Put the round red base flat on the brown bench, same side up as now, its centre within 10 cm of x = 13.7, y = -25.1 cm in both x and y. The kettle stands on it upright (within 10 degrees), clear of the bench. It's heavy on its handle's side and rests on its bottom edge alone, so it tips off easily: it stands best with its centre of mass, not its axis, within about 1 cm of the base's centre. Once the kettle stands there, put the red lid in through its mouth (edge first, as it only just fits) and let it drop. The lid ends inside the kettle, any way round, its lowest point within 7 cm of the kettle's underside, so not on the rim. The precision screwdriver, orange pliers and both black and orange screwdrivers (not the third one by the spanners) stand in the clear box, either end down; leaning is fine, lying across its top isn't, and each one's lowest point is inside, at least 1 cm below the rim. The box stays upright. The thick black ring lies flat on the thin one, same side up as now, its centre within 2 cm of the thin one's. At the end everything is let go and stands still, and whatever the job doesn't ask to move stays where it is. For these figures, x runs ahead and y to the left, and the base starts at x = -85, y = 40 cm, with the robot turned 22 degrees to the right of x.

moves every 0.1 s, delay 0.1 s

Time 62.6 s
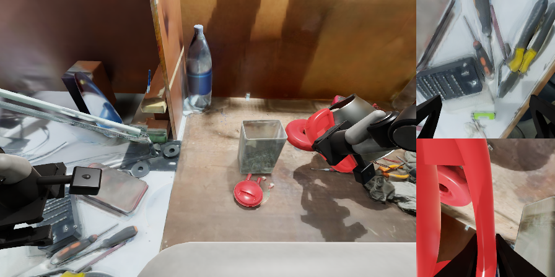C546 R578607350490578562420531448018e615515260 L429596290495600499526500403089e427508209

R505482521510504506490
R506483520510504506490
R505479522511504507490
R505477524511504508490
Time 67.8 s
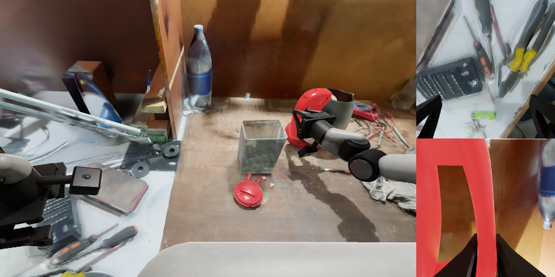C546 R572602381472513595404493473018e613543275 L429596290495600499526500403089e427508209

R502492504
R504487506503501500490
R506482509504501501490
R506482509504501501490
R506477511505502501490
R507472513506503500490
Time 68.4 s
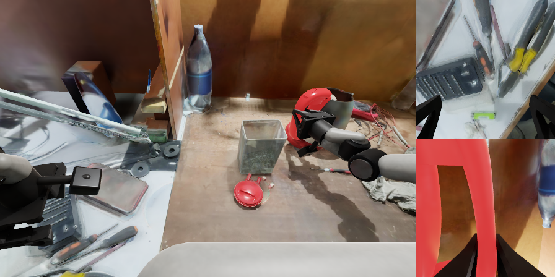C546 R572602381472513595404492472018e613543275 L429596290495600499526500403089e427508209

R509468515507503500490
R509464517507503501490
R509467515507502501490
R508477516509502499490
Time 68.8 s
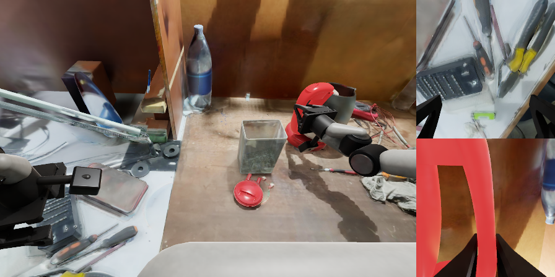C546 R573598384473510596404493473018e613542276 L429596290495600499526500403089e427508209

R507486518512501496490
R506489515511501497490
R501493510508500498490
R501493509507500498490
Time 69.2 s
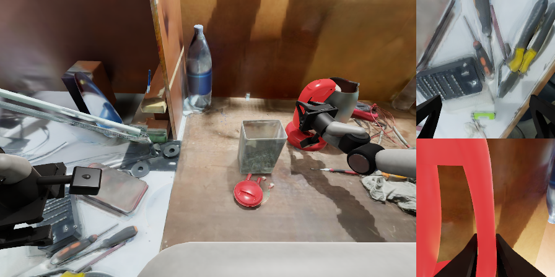C546 R575598387473504596404499473018e612545278 L429596290495600499526500403089e427508209

R502490510507501499490
R503489507506501500490
R502490505504501500490
R503489504504501500490e496494505
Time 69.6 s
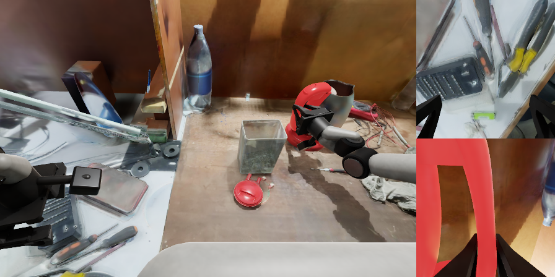C546 R574601387472503596404501472018e610548279 L429596290495600499526500403089e427508209

R503489504504501500490e496493506
R503486507504502501490
R503483508504502501490
R504483508504502501490
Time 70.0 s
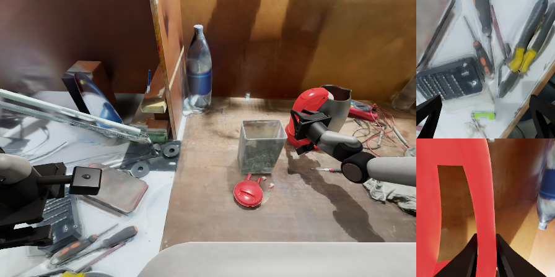C546 R573605386471505595404502471018e609548280 L429596290495600499526500403089e427508209

R505486507504502501490
R505487506504502501490
R504489505503501501490
R505490505503501501490
R505491505503502500490e497495504
R504491504503501500490e496494505
R503488506503501501490
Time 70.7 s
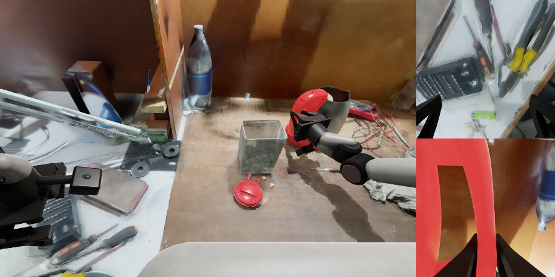C546 R572606385470505595405502470018e609548281 L429596290495600499526500403089e427508209

R503491505502502501490
R503492504
R502493503
R502492504
R502492504
R502492504
R502492504
R502492504
R502492504
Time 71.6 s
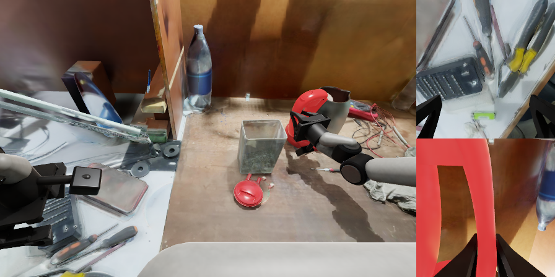C546 R572606385471505596404502471018e608548281 L429596290495600499526500403089e427508209

R502493503
R502495503
R501496502
R501495502
R502495502
R502496502
R502496503
R501495502
R501495502
R502495502
R502496503
R502496502501500500517
R502495502501500500517
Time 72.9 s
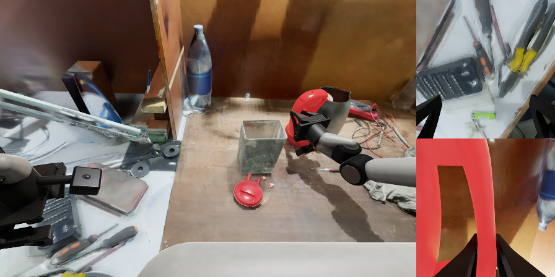C546 R572606385471504596404502471019e608548282 L429596290495600499526500403089e427508209

R502495502501500500515
R502499502
R502500501
R502500501
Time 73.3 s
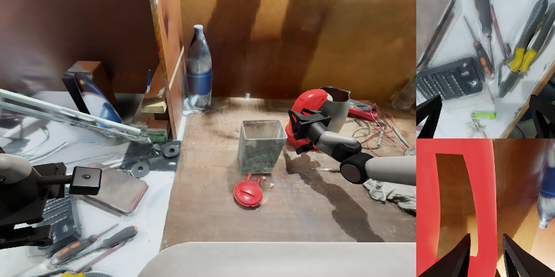C546 R572604386471503596404502471033e608547281 L429596290495600499526500403089e427508209

R503501500
R503501500
R503501501
R503501500
R503501500
R503501500
R503501500
R503501500
R502501500
hold
R503501495
R504501490
R506501486
R505502483
R505500484
R505500486
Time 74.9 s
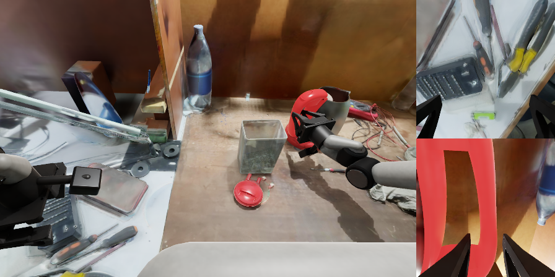C546 R574604381471503596404502471033e610546279 L429596290495600499526500403089e427508209

R505501486498501500505
R505501485497502500505
R507501485497503500500e502487495
R508502486497503500500e502487496
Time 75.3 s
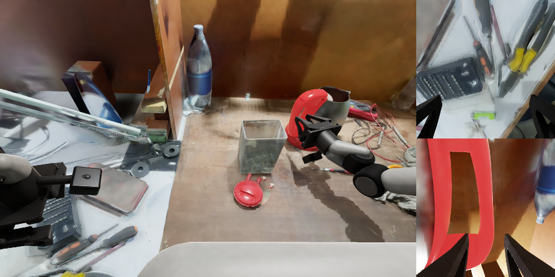C546 R576604375472505596404501472037e612543277 L429596290495600499526500403089e427508209

R507500491497503501500
R507500492496504501500
R508504490493506501500
R509510486491507501500
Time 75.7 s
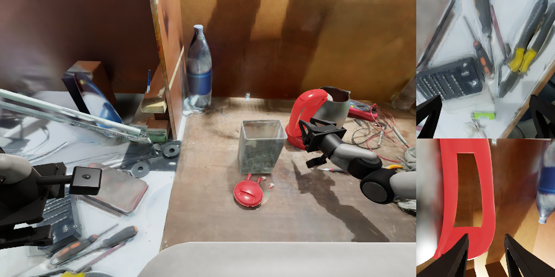C546 R577604371475509597403499475037e613539275 L429596290495600499526500403089e427508209

R510510486491507501500
R507505492494504500500
R506506492494504500500
R507508490492506501500
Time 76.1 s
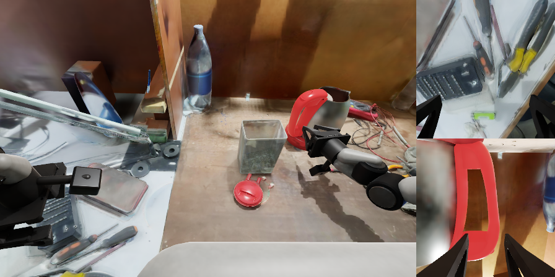C546 R580607367482517597402496482037e614535272 L429596290495600499526500403089e427508209

R506512486490506501500
R508511486491506501500
R508510487491507501500
R507511486491507501500
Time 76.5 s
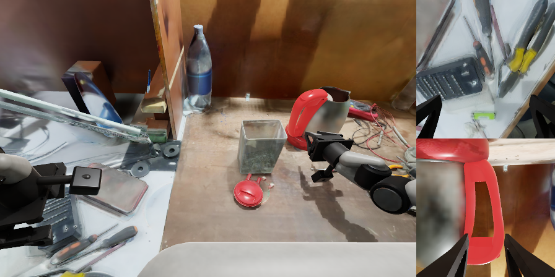C546 R582610363488528595401492490037e615532269 L429596290495600499526500403089e427508209

R505511486491507501500
R506511486491506501500
R504511486491506501500
R504511486491506501500
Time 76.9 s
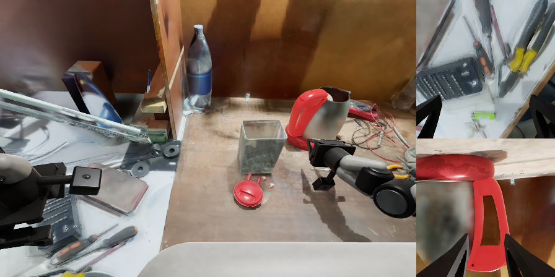C546 R583614358495538592401490499037e615530267 L429596290495600499526500403089e427508209

R503512485490506501500
R503512485490506501500
R503507490494504500500
R501508489494504500496
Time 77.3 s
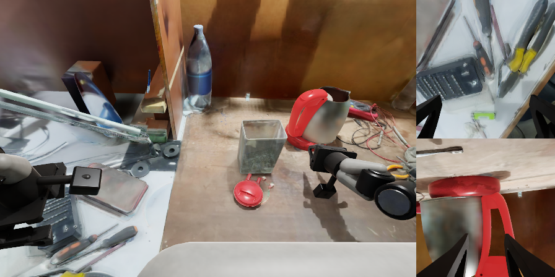C546 R584617354500548588401488507037e616528266 L429596290495600499526500403089e427508209

R500510487492506500500
R497512484490506501500
R497511485491506501500
R500507490494504501500
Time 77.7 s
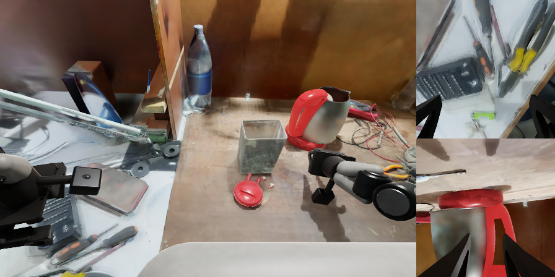C546 R583620350506556583402489514033e616527265 L429596290495600499526500403089e427508209

R498508489494504501500
R496509487492505501500
R492510485490506501500
R492510485490506501500
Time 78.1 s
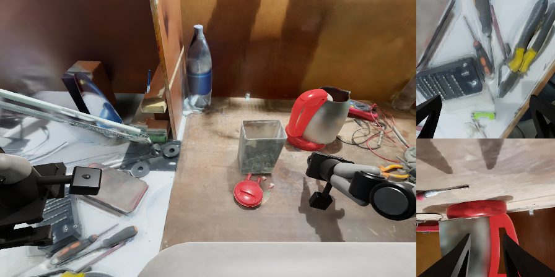C546 R582623346510563577403489522033e616526265 L429596290495600499526500403089e427508209

R495507490494503501500
R492506491494503501500
R489506490492505501500
R484506489490505501500
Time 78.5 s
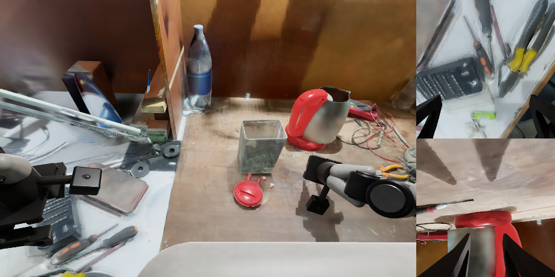C546 R581625342515570570405490530033e616526265 L429596290495600499526500403089e427508209

R484505490491504501500
R485503493492505502500
R484502493492505502500
R483502493491505501500
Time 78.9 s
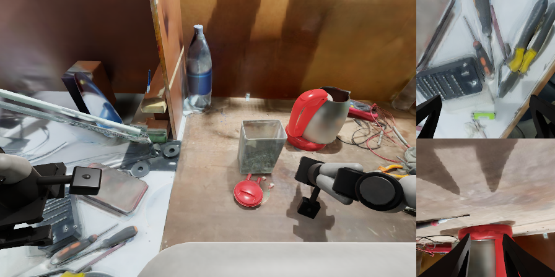C546 R576627339518577561408492538033e615527267 L429596290495600499526500403089e427508209

R482502493491505501500
R487501496495502501500
R487501495495502501495
R487501494493503501495
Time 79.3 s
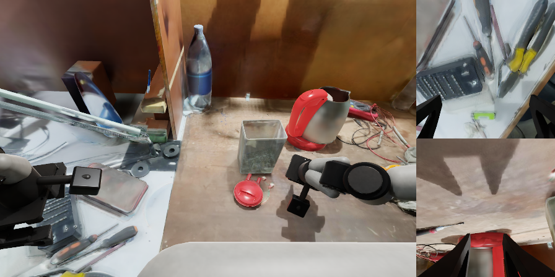C546 R571627337521583552410495544032e614528270 L429596290495600499526500403089e427508209

R481500494492503502500
R481500494492504502500
R485500495494503501500
R484499496497501501500
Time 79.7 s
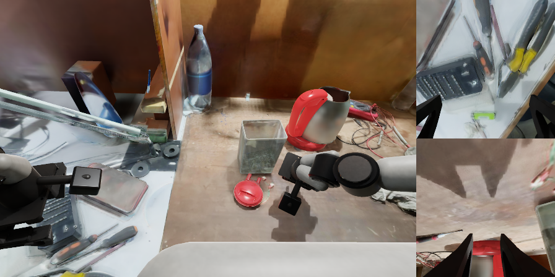C546 R566627336522587544413498550028e613529272 L429596290495600499526500403089e427508209

R483500494
R482499495
R482499495
R483499495498500500500
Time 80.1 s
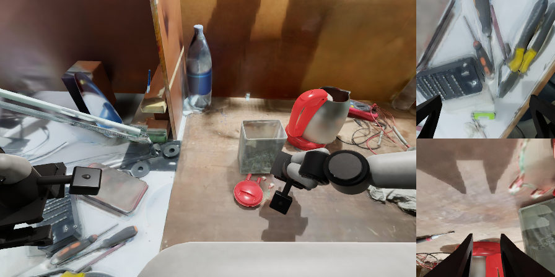C546 R560626336522588542414498550028e612530275 L429596290495600499526500403089e427508209

R482499495
R482500494
R484500494
R484499495
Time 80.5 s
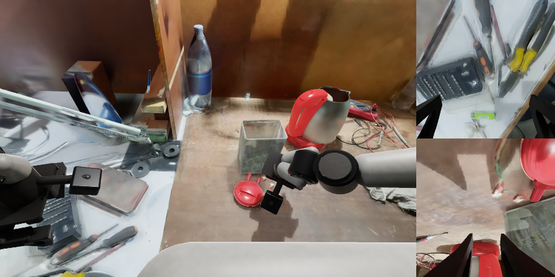C546 R555625335523588541414498551028e610532278 L429596290495600499526500403089e427508209

R484499496
R482498496
R482498495
R482498495
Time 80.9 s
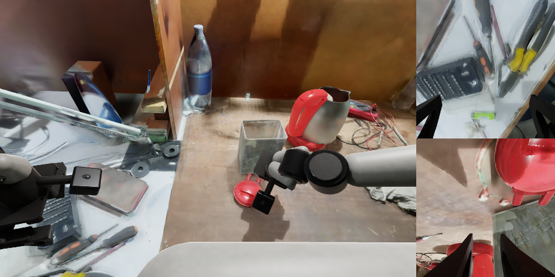C546 R549624334523588541414499551028e608533281 L429596290495600499526500403089e427508209

R482498496
R482498496
R485499496
R485498496499499500495
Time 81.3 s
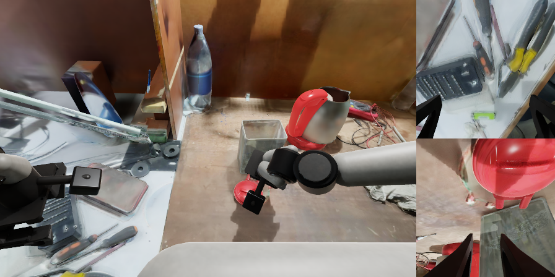C546 R544623334523588541414499551028e605535284 L429596290495600499526500403089e427508209

R484498496499500500495e491501510
R482497497
R483497497
R486499497
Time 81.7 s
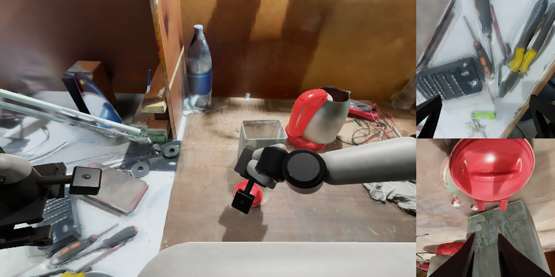C546 R537621333521589541414497550023e602536287 L429596290495600499526500403089e427508209

R486498498
R487498498
R489499498
R490499500
